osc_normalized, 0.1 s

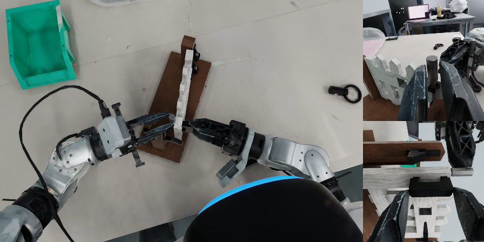R 231 -21 105, 57 82 0, 0 0 100, 45. L 245 27 151, 8 -100 3, -99 -8 -10, 11. Camera 91 48 675, 27 -8 -96, -30 -95 0

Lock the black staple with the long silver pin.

[0.000, 0.000, 0.000, 0.000, 0.000, 0.000, 1.00, 0.000, -0.001, -0.008, 0.000, 0.000, 0.000, 1.00]
